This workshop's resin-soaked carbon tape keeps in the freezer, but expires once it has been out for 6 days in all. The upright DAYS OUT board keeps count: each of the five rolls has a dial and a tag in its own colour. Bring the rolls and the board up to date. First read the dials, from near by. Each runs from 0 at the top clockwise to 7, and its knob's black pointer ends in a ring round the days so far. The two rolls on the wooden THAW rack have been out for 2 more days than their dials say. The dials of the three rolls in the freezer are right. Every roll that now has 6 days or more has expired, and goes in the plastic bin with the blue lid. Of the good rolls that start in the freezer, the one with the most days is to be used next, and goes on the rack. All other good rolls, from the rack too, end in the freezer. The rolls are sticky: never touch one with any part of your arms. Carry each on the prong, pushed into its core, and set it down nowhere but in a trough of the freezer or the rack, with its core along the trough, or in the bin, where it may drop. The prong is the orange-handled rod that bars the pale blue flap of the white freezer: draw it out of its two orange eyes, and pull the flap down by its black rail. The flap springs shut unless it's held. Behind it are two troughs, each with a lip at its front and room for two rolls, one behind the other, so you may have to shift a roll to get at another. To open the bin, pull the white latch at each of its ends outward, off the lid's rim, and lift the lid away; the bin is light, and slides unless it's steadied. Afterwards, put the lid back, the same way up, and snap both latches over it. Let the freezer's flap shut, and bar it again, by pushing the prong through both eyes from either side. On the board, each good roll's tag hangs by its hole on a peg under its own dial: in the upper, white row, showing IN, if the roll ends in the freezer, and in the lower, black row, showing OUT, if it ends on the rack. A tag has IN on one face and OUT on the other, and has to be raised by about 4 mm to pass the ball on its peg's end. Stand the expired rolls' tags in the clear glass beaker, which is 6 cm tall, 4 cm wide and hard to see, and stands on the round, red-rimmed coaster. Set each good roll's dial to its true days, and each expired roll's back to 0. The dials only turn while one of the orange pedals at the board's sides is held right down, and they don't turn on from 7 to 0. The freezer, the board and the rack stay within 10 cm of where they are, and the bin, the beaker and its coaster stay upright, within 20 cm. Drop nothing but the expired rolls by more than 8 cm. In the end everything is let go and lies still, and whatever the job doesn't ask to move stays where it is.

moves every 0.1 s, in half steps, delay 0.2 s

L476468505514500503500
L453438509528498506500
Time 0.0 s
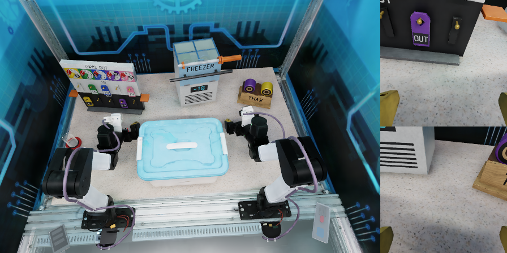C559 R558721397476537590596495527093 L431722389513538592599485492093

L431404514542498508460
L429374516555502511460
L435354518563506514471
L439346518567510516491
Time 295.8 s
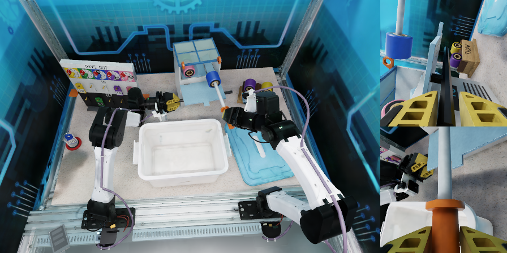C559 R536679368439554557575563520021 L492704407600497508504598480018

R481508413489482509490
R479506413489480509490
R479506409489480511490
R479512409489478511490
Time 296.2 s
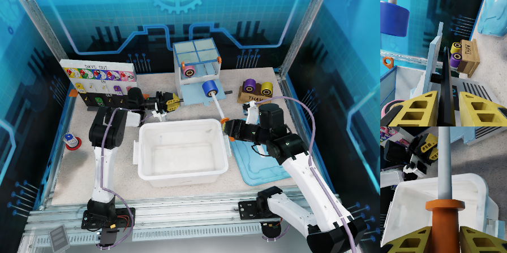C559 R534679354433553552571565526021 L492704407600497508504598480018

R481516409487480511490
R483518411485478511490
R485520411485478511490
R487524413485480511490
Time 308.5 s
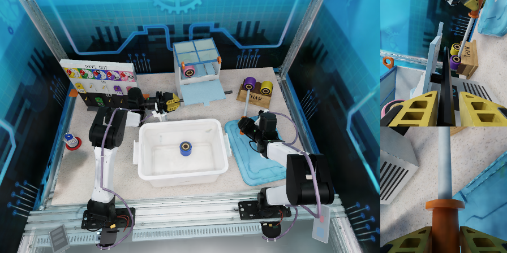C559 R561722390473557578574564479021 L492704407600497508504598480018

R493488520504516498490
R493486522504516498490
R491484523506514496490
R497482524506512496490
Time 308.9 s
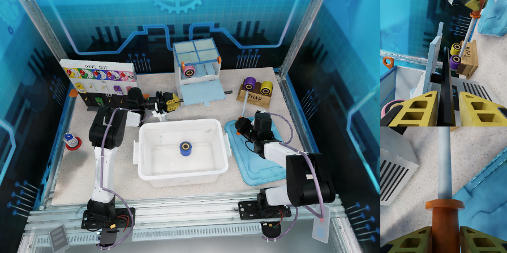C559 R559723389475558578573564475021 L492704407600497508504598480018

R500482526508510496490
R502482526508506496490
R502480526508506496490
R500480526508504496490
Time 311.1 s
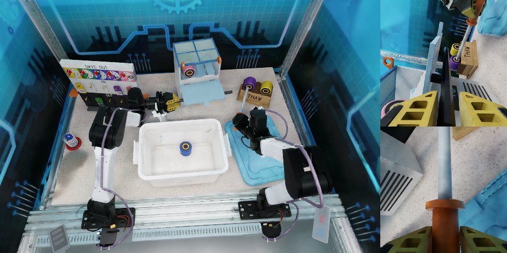C559 R558722395479556580572564474021 L492704407600497508504598480018

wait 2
R502500504
R504500506
R505500510
R505500512
R503500512
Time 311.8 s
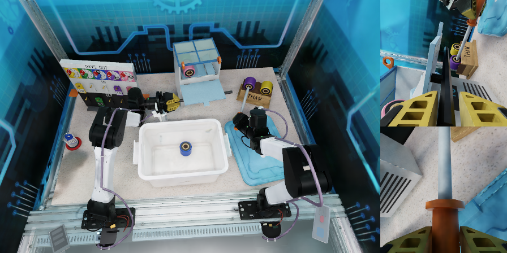C559 R559722396480556580572564473021 L492704407600497508504598480018

R501498512
R501500510
R501500510
R500502506
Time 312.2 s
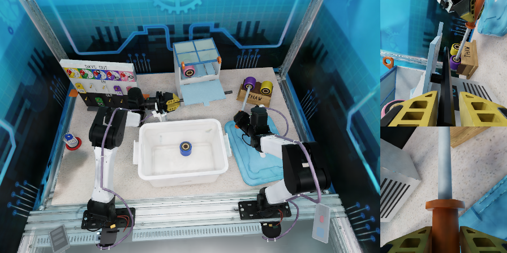C559 R560722398481556581572564473021 L492704407600497508504598480018

hold
hold
hold
hold
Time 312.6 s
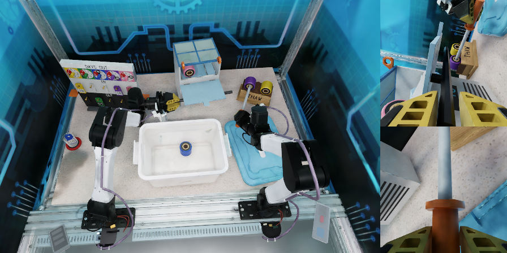C559 R560722399481556581572564473021 L492704407600497508504598480018

R496502498
R496502498
R496500498
R496500498
hold
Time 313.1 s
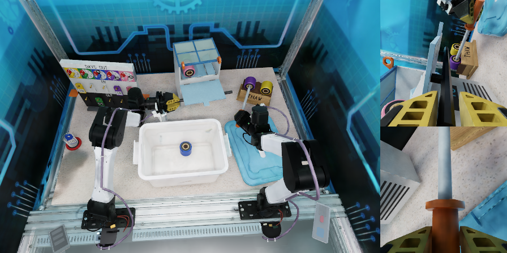C559 R560722399480556581572564474021 L492704407600497508504598480018

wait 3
R502500508
R503500516500498498490
R507502524
R511504525
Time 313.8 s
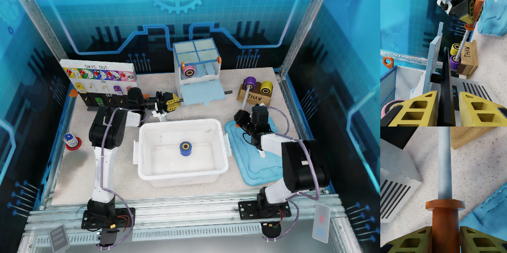C559 R560721400479555581572564474021 L492704407600497508504598480018

R511504525
R509502525
R508502527
R508502527
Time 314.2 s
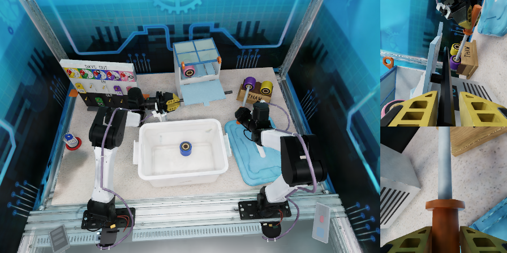C559 R562722404480556581573564475021 L492704407600497508504598480018

R507506516498500500490
R504508504496502500490
R502502494494502500490
R502496492492500500490
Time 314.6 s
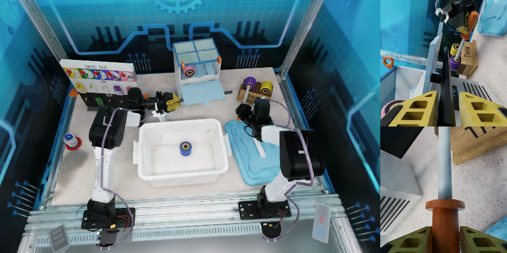C559 R563721408480555581573564475021 L492704407600497508504598480018

R501482490492500500490
R501468488492500500490
R499444484496500500490
R497422484
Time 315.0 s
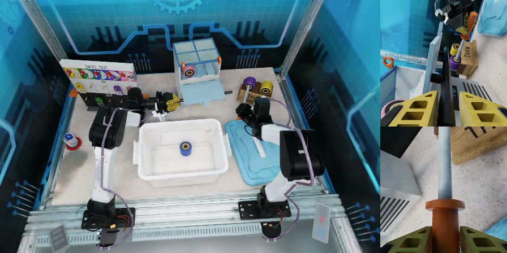C559 R563721408480558579573563473021 L492704407600497508504598480018

R496406470504494500490
R494396458506490500490
R492396433504482500490
R491398421500478500490
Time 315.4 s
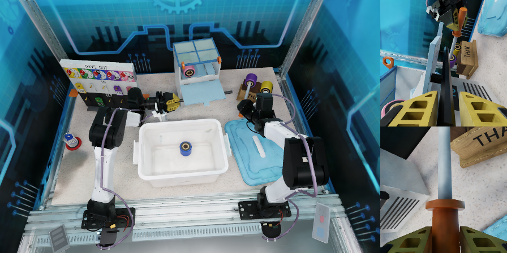C559 R562709405478557579573563475021 L492704407600497508504598480018

R489404411498474498490
R483408407496472498490
R472428404494470498490
R462446404490468499490
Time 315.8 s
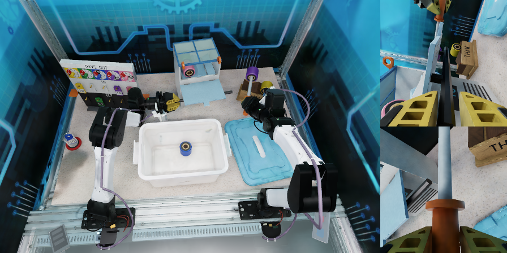C559 R562692395470554579575564484021 L492704407600497508504598480018

R461466414490470499490
R449474417490470499490
R439474418494468500490
R438472426498470500490
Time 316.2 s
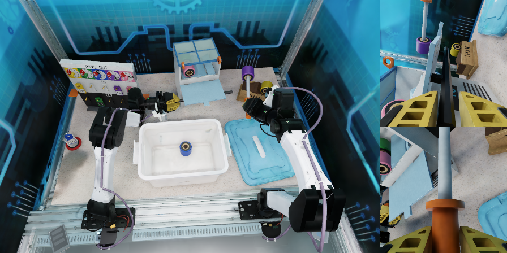C559 R558685384461556573577563492021 L492704407600497508504598480018

R425470440502468502490
R419470451506466502490
R438476466504474502490
R441480477506476502490
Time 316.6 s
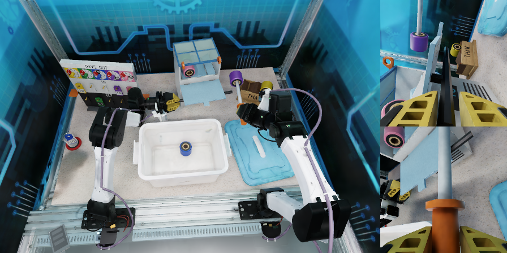C559 R547682376451557565578563503021 L492704407600497508504598480018

R441484489506478500490
R444490497504480500490
R457492508504486500490
R479488519506494502490
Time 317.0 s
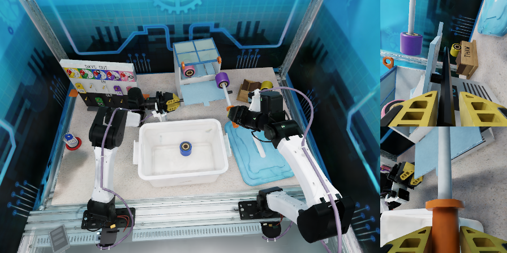C559 R538682373443558558576563512021 L492704407600497508504598480018

R485480521510496503490
R483474523512496503490
R485472525512496503490
R484474527512496503490
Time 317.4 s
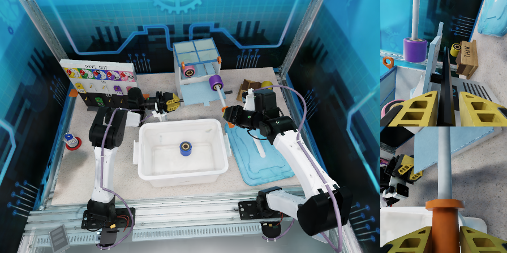C559 R537684375443560556577563511021 L492704407600497508504598480018

R484476527512496503490
R484478527512496503490
R484478527512496503490
R484476527512496503490
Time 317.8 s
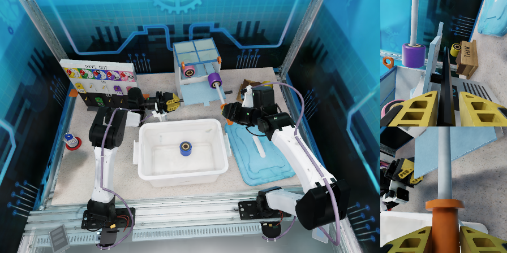C559 R536684378443560556577563511021 L492704407600497508504598480018

R484474527512496503490
R487474521512496505490
R487474521512496505490
R487476521512496505490
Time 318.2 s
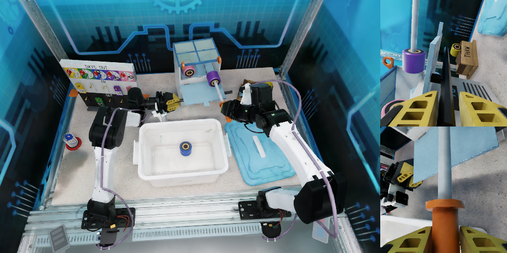C559 R535685382443560556577563512021 L492704407600497508504598480018

R487476521512496503490
R487476523510496503490
R487476523510496503490
R487476521510496503490
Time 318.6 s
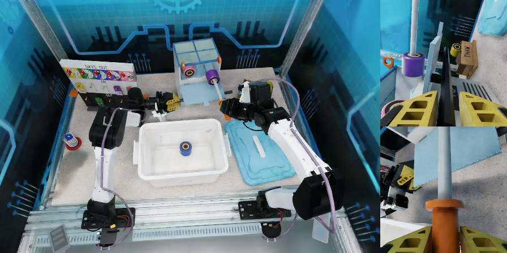C559 R535685384442560556577563512021 L492704407600497508504598480018

R487480513510496505490
R489478509510496505490
R490478507510496505490
R490478505510496505490
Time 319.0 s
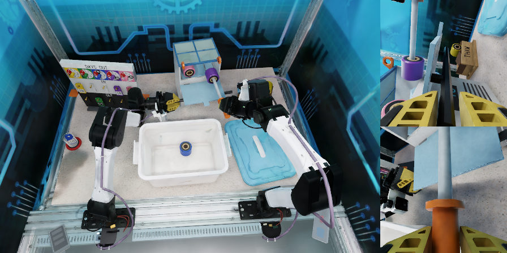C559 R534685385442560556577563512021 L492704407600497508504598480018

R490478505510496503490
R492482506508498502490
R494486504506498502490
R496490502
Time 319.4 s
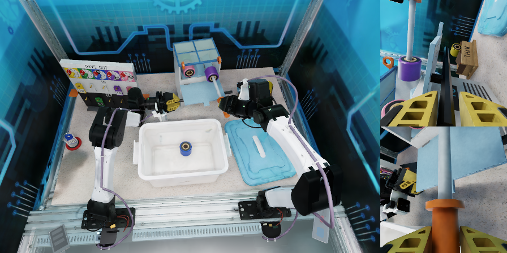C559 R534683386442558557576563514021 L492704407600497508504598480018

R498494500
hold
hold
hold
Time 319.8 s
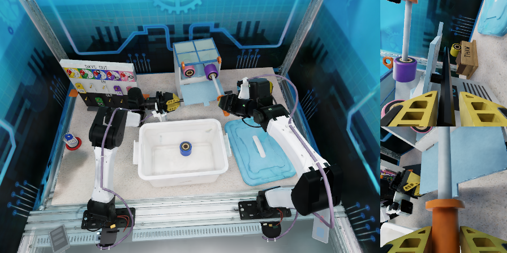C559 R533682387441556558576564516021 L492704407600497508504598480018

hold
R497498512
R495496524
R492500534
R492508538
R492512536
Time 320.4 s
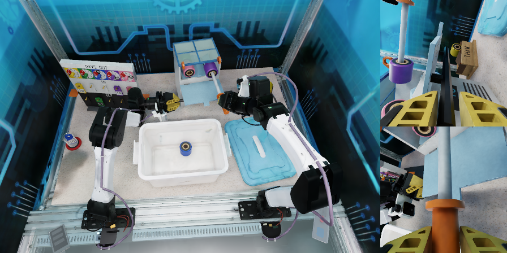C559 R532680389440555558575564517021 L492704407600497508504598480018

R492508538
R494506538
R494504538
R494506538
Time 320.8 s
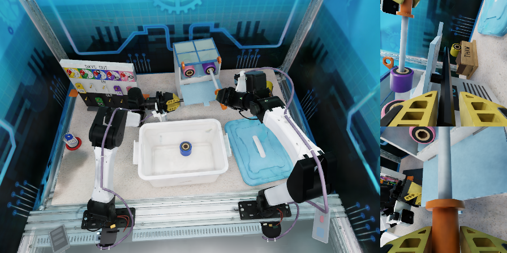C559 R531681395441556558575564516021 L492704407600497508504598480018

R492508538
R492508538
R494508538
R494508538
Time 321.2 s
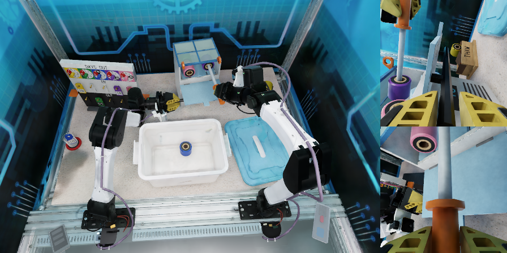C559 R529681401440556558575564517021 L492704407600497508504598480018

R494510538
R494512538
R494512538
R494512538
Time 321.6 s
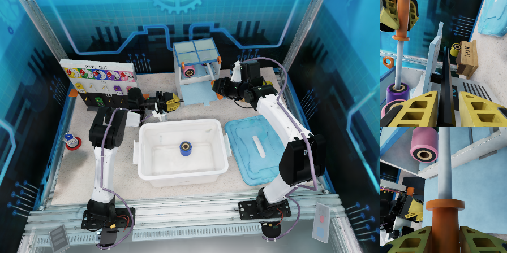C559 R528680407440555558575564517021 L492704407600497508504598480018

R494512538
R494514534
R496516530
R496518526
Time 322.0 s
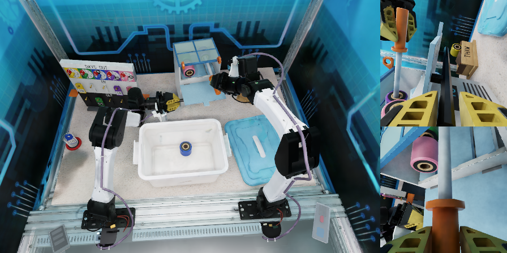C559 R526680413440555558575564517021 L492704407600497508504598480018

R499522524
R501522514
R504522508
R504516506
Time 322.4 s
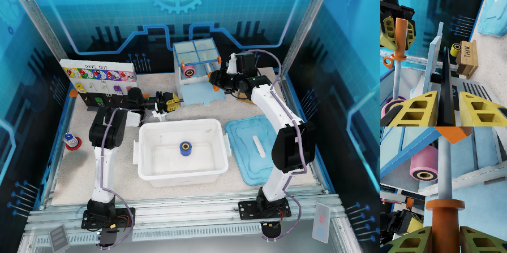C559 R525681416440555558575564518021 L492704407600497508504598480018

R504514506498500500490
R504524508
R504536508
R504538506
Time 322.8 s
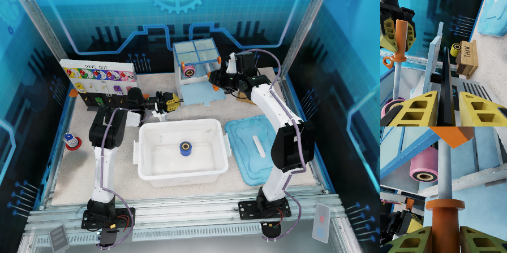C559 R525680417439554558575564518021 L492704407600497508504598480018

R506544506
R506548504
R506552502
R508556500494502498490
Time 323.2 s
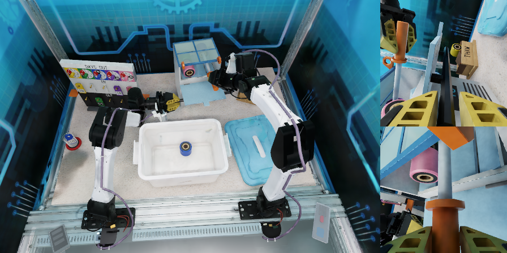C559 R524681417439553559575564519021 L492704407600497508504598480018

R508558498492502498490
R508558496490502497490
R508550496490502497490
R508548494490502497490
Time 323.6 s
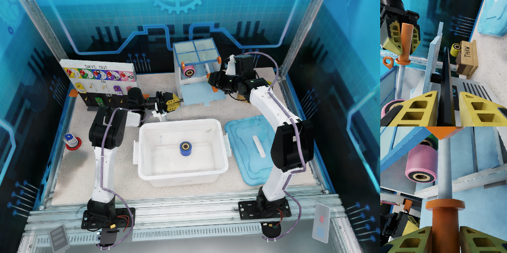C559 R524683417439553559574564520021 L492704407600497508504598480018

R508546494490502497490
R508546494490502497490
R508544494490502497490
R508542494490502497490
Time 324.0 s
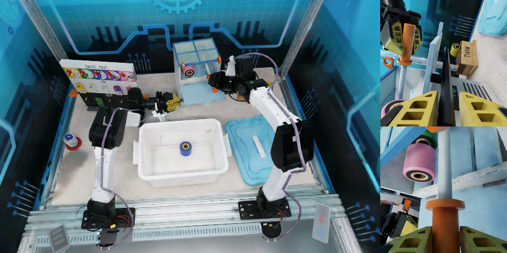C559 R524684417439553559574564520021 L492704407600497508504598480018

R508538496490502497490
R508524498492502498490
R506514500
R504510498
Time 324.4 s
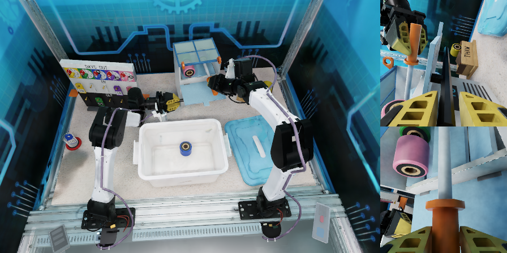C559 R525688417440555558575564518021 L492704407600497508504598480018

R502508498
R500508498
R500508498
R500508498
